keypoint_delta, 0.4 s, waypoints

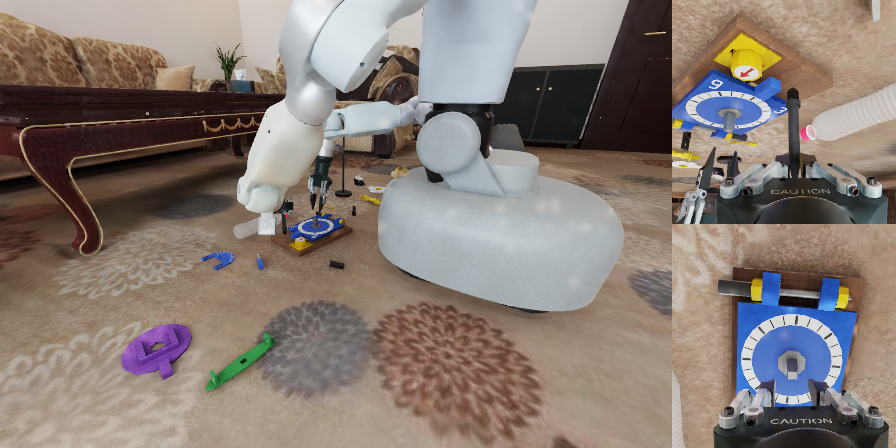R -72 364 967, -15 97 -17, 78 1 -63, 35. L -175 335 855, -3 50 86, -100 -1 -3, 11. Camera 474, 0 41 91, 100 0 0

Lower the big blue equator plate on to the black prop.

R497507498502501504506500496 L500500500511501500488500500
